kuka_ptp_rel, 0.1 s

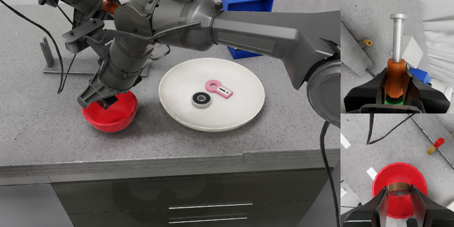R joints 49 105 -89 0 47 0, 310 72 82, 32 39 -86, 76 -65 0, 36. L joints -18 111 -106 -21 46 -62, 501 69 148, 56 -43 -70, 56 -43 71, 24. Camera -133 -34 480, 69 -1 -72, -4 -100 -2

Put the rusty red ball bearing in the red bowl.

R: PTP_REL {A1 0.04, A2 0.43, A3 1.40, A4 -0.02, A5 -1.84, A6 0.03}
R: GRIP(0.0)
L: GRIP(0.0)
